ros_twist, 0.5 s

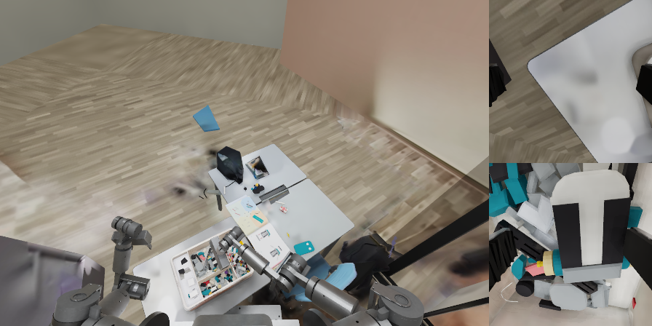R 406 136 73, 13 22 -97, -87 -44 -22, 74. L 419 539 212, 1 0 -100, 2 -100 0, 96. Camera -51 -19 1431, 66 -1 -75, -1 -100 1

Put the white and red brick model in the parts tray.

right_twist: {linear: {x: 0.046, y: -0.070, z: 0.152}, angular: {x: -0.31, y: -0.19, z: 0.20}}
right_gripper: {position: 0.073}
left_twist: {linear: {x: 0.000, y: 0.000, z: 0.000}, angular: {x: 0.00, y: 0.00, z: 0.00}}
left_gripper: {position: 0.096}
